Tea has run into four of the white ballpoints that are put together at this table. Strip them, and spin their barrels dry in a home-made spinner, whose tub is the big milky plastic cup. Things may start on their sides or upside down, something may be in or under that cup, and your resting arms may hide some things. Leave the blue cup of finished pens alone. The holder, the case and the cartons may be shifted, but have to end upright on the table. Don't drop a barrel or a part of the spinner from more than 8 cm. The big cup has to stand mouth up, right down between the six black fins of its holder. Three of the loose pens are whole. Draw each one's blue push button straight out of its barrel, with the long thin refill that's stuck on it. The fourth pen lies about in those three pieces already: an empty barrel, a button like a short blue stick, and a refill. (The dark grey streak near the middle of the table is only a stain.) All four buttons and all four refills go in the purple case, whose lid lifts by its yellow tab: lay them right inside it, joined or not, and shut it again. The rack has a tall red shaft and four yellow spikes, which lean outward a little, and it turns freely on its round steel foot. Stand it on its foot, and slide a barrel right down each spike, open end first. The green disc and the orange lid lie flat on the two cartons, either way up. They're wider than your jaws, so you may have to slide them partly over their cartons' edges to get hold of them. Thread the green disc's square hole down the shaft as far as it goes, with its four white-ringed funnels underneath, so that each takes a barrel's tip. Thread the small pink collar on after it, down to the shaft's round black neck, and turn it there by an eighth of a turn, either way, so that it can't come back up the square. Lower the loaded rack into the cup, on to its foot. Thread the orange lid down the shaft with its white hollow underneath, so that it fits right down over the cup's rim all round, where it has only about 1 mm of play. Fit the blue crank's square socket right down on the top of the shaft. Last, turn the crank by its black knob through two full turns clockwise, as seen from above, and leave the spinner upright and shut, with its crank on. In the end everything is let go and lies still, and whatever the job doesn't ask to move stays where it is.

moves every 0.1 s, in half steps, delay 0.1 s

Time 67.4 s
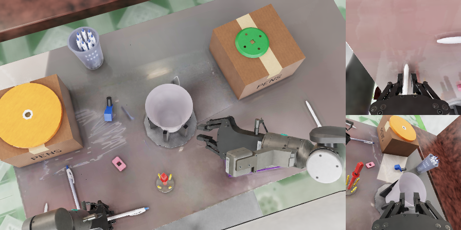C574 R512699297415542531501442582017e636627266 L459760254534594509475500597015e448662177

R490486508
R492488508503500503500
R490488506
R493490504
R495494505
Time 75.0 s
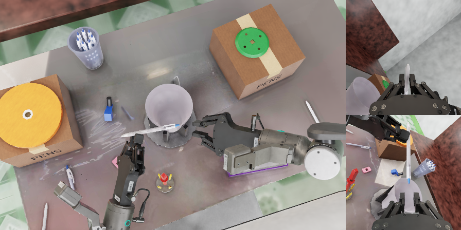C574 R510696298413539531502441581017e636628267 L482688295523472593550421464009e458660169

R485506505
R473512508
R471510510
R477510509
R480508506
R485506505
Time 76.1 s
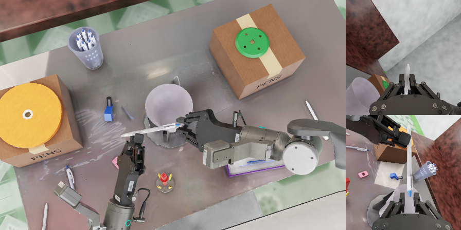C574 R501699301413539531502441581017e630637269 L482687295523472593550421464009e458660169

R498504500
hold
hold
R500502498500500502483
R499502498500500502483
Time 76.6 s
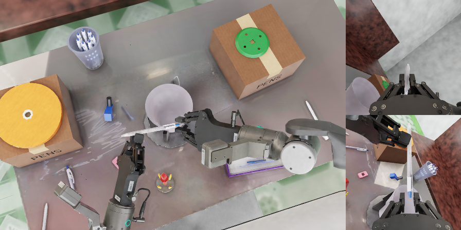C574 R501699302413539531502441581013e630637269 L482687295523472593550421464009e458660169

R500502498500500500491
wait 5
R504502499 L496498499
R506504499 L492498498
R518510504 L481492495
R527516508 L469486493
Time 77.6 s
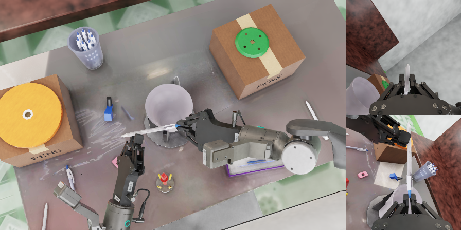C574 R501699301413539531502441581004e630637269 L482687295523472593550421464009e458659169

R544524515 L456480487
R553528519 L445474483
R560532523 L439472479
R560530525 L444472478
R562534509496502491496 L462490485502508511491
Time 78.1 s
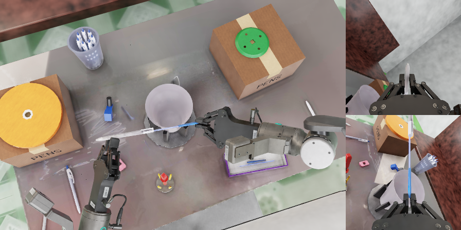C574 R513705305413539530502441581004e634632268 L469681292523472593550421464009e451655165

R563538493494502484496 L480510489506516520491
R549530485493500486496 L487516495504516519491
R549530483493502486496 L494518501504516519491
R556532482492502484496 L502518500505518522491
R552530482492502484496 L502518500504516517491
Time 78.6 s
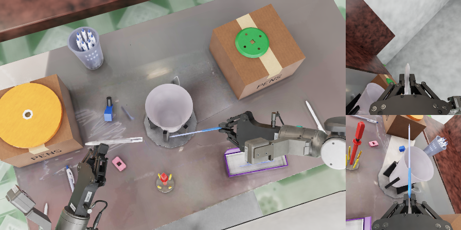C574 R526713303418549529497445583004e637626266 L465682289536472589555429455009e443653166

R549528483494502484496 L506520501504516517491
R555530478492502484496 L512524501506520520491
R550528481493502486496 L508518502504516517491
R550528481494502484496 L507518504504516517491
R556532480492502482496 L512522501506520520491
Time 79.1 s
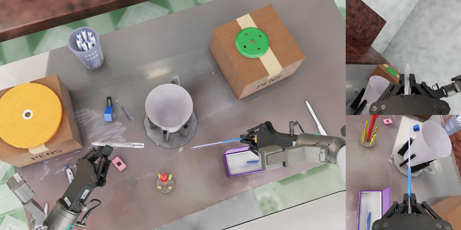C574 R541722298428564527490452587004e640619265 L467687289555476580558442443009e437655173

R552526482493500486496 L507518504504518517491
R551526483493500486496 L507518504504516517491
R558532481492502482496 L512522501506520518491
R553528484494502484496 L508518502505518515491
R553528484494502484496 L505518503504516517491e467496535
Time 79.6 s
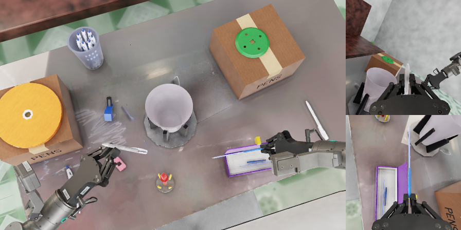C574 R555729293438575523484459590004e641615265 L471692289571483569556454431009e432656180

R559532483492502482496 L510522502506520520491e464492539
R555528486492502484496 L508522500504518517491
R554530497494504484496 L508518502504518517491
R558536506494504480496 L508522500506520520491
R552532508496504483496 L505518503506516516491
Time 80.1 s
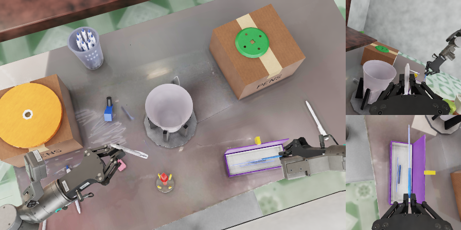C574 R569737290451585519480468593004e642612264 L473697289583492555550465421009e426655188

R521514507499502494496 L505520503506520518491e471490544
R503504505 L510526500507526522491e467486552
R497500503 L506530499508528527491
R497500503 L508530500509528525491
R497498503 L508528502509528523491
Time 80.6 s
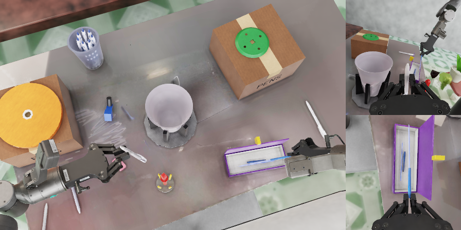C574 R574740291456588518480470593004e642613264 L476704288593506537537478410009e421654199

R497498503 L510526502509528523491e478486556
R497500503 L508526500509528523491e476480556
R497500503 L505530495509528525491
R497498503 L512530493507530522491
R497498503 L520528493506530520491
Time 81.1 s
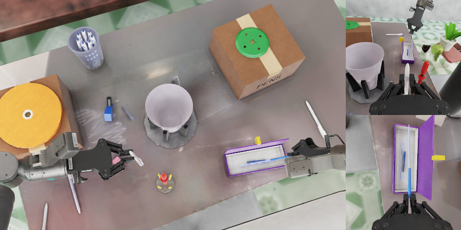C574 R574740291456588518480470593004e642613264 L479712287596524513516491402009e418652211

R497498503 L529518492505518512491e490486535
R497498503 L531508489503506503491e484482515
R497498503 L525508481
R497498503 L522506485
R497500503 L517504490
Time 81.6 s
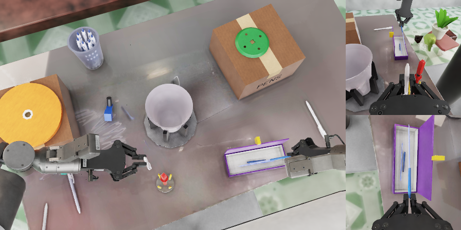C574 R574740291456588518480470593004e642613264 L485715284595529504505495400009e417650217

L513506489e488486507
L510504492e485484511
L508504492
L509502496500502502491
L510504494
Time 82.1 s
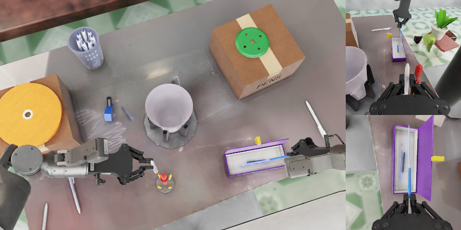C574 R573740291456588519480470593004e642613264 L489716282595530503505495400009e415648218

L507502496
L505502497e492490508
Le492490508
L496502499
L496500501
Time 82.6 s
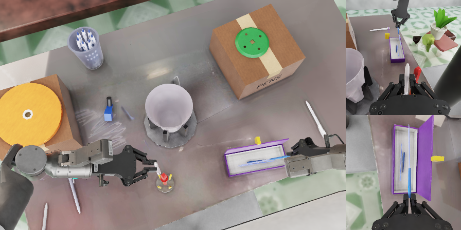C574 R573740291456588519480470593004e642614264 L491716282595530503504494400009e414647219

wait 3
R499526504496500499496 L500508500
R497546505 L502514500
R497550505496500499496 L502516500
R500530500 L502510499
R500524500 L503510497
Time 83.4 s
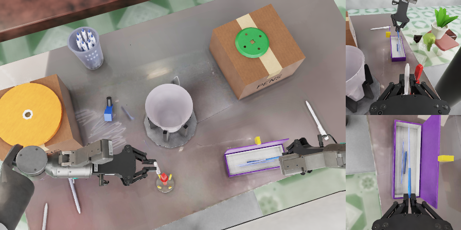C574 R573747292456588517480472594004e640620265 L490718282595530503505495400009e415648219

R498524500 L503510497e499494514
R499526498 L501512496e496492516
R501522496 L499510498
R501518496 L498508500
R499514496 L502506500
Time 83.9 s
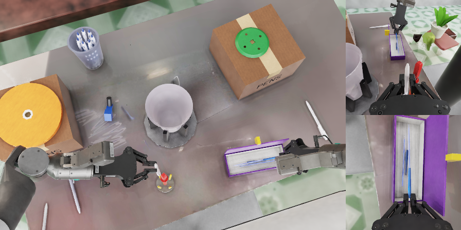C574 R572753293456588517480472594004e638625265 L491720281595530503505494400009e415647221

R499514496 L502506500
R499514496 L500506500
R499514498 L500506498e497494512
R501510496 L500504498e497492514
R501506496
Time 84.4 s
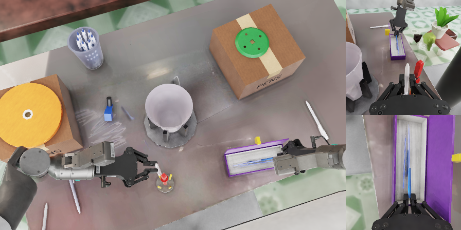C574 R571756293456588517480472594004e637627265 L491721282595530503505494400009e415647222

R501502494
R501502494
R501502494
R501502494
R501502494
R501502496
R501500496
hold
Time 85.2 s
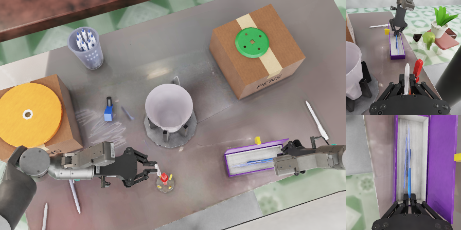C574 R572756293456588516480472594004e637628265 L491721281595530503505494400009e415647224

hold
R500500498498500500514 L502530499
R500500498498500500508 L503554497
R500500500500500500505 L508546494
R502482499 L505532495
R505468497 L503526497
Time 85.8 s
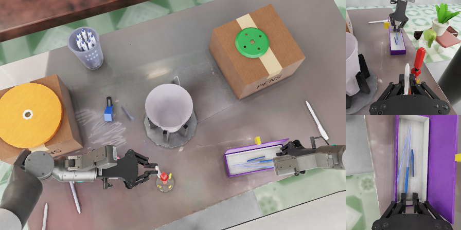C574 R572756293456588516479473594012e637627265 L491729281595530503505495400009e420651226

R505466497 L505526497
R502472499 L505520497
R502476499 L505516497e508502516
R502480499 L505512495e506498516
R502484499 L503512497
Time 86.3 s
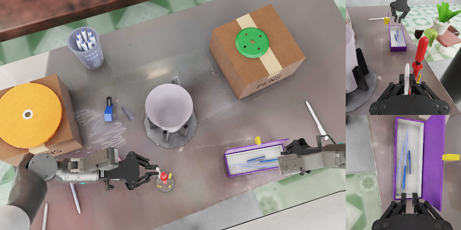C574 R573749292456588516479473594012e639621265 L491734281595530504505494400009e424653229

R502486500 L503508497
R502488500 L504508499
R500488500 L505508497
R502488499 L505508497
R502492500 L503504497
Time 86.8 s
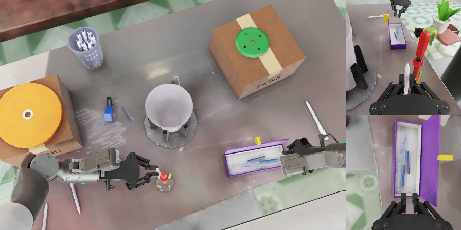C574 R573746292456588516479473594012e640618265 L491736281595531503505495400009e425653230

L505502497
L505500497
L505500497
L504500499
L504500499
L505500497
L503500497
L503500497
L503500497
L503500497
L503500497
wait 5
R480480491497504505506 L502500500500500500514
R457460482493510513506 L502500500500500500514
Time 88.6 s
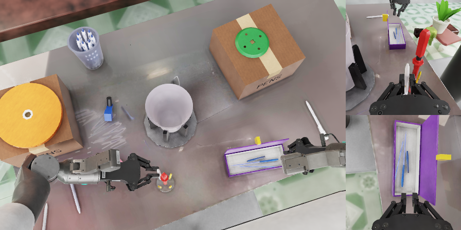C574 R573745292456588516480473594012e641618265 L491736281595530503505494400009e426654230

R451456482492508515500 L500500502500500500512
R455456491492508515500 L473486502
R453454499494508515500 L446474502
R450452504494508515500 L429468504
R447450508494510517500 L443482505495492505500
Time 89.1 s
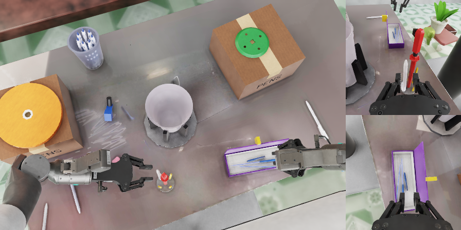C574 R562734289447584514491478597017e642613265 L485733280595530502504494400022e422652229

R444446511494510517500 L454498503489486510500e462466489
R450452511497508514500 L465504500489488510500e465468492
R450452511496508516500 L465510494487488513500
R450450513494508517500 L467514498486484515500
R452452513494508515500 L468516496487486513500
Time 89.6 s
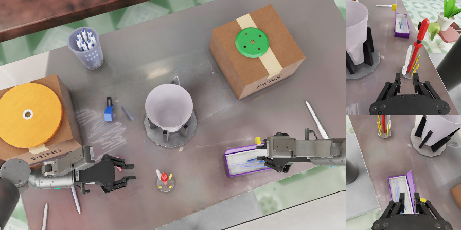C574 R549722290437576514502484599017e642611265 L475733280592539509516486402022e414645226

R452450513497508514500 L470514497487486513500
R448446510494510515500 L467516498486482515500
R452450511494508515500 L470514497489484514500
R454450512496508516500 L470514495487484513500
R450446511496508518500 L468516495486482515500
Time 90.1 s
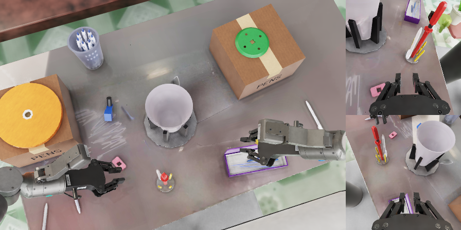C574 R537710292429569515512491599017e642611265 L468738279584551516532477408022e409640220

R452448511494508515500 L470514495489484514500
R452448511494508515500 L471512493489486514500
R450444513496508518500 L469514493486484515500
R455448510496508518500 L470512495489484514500
R473470508498504510500 L466514494486482515500
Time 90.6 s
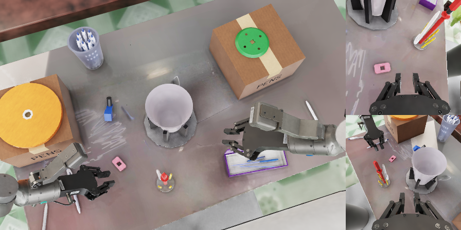C574 R526697294421559517520499598017e642612266 L460742278574564521548472417022e405635216

R491490504 L461518491483478519500
R497496503 L458516488482476523500
L458514488484476523500
L458512488485476521500
L458514486482476523500e494488474
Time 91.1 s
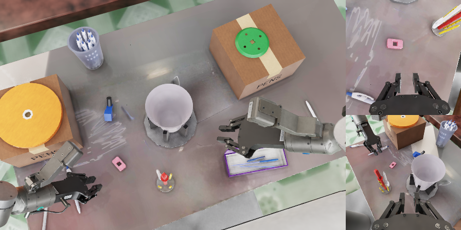C574 R524695295420557517521500598017e642612266 L450746275556579524568471433022e402630211

L459512484482476523500e495492476
L461510484485476521500
L459510482484476523500
L459510482484476523500
L459506482484478523500
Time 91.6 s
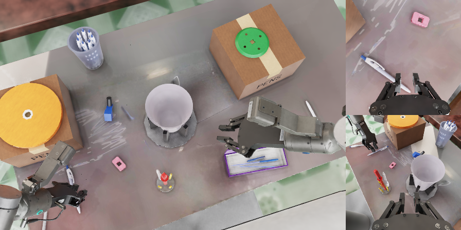C574 R524695295420557517521500598017e642612266 L439750271533592521586479454022e401628207

L458506480484478525500
L458504480484478525500
L458504478484478523500
L458502480484478523500
L458502478484478523500
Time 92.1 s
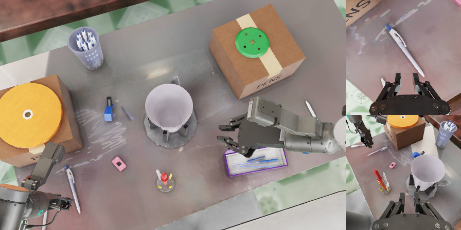C574 R524695295420557517521500598017e642612266 L427751265509599511597494475022e401628206

L462502479487480521500
L467502482487484520500
L477502486489486514500e509520498
L487500495494492507500e507514496
L488502491496494507500
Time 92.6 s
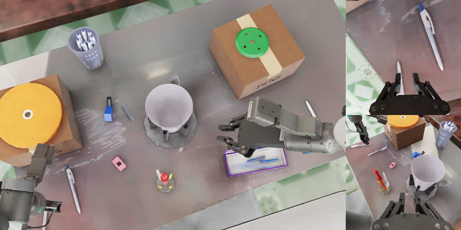C574 R524695295420557517521500598017e642612266 L419752260492600499599508490022e402631206

L486502489494492509500
L490504489494492507500
L489502493497494505500
L489502493497496505500
L487502493494496507500
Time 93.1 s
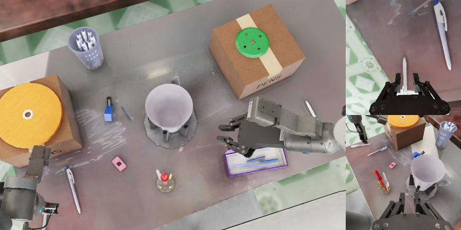C574 R524695295420557517521500598017e642612266 L416752258486599495599514495022e403633206

L489502493494494507500
L493502496497496503500
L497502497
hold
hold
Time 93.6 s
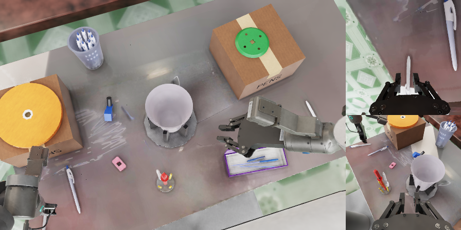C574 R524695295420557517521500598017e642612266 L414752257483598492599517497022e404634207

hold
L497512497500498502493
L497522495500498502493
L501526494500500500495
L503520495
L503516497
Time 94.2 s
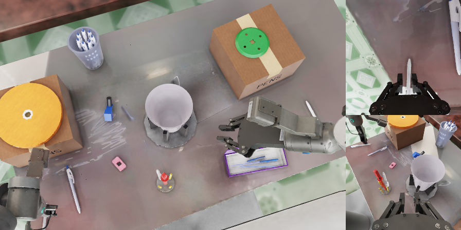C574 R524695295420557517521500598017e642612266 L414756256482598492598518498016e405636207

L502514499
L502514499
L500514498
L502510500
L502508500
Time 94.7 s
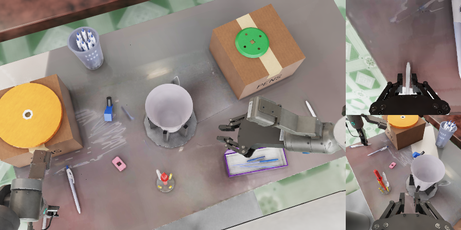C574 R524695295420557517521500598017e642612266 L414759256482598492598517498016e406637208

L502508500
L502506500
hold
hold
hold
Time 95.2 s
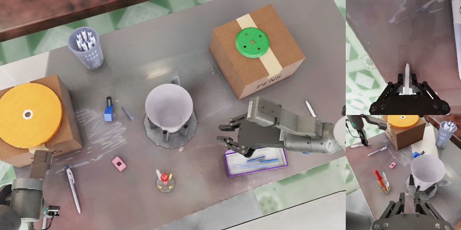C574 R524695295420557517521500598017e642612266 L414760256483598492598517498014e406638208

L500502500500500500485
L500502500500500500485
L500502500500500500491
L500502500500500500491
L500502500500500500491
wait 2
L507462506502498499491
L512424509505496495491
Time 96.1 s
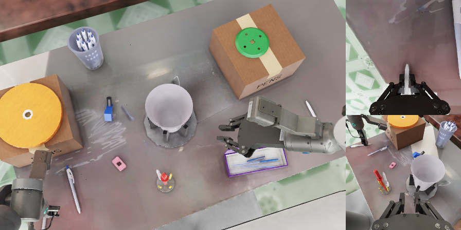C574 R524695295420557517521500598017e642612266 L414759256483598492599517498009e406637208

L528428529513494487491
L541452543521492480491
L535474535516494483491
L532474528516494483491
L543468537521490480491
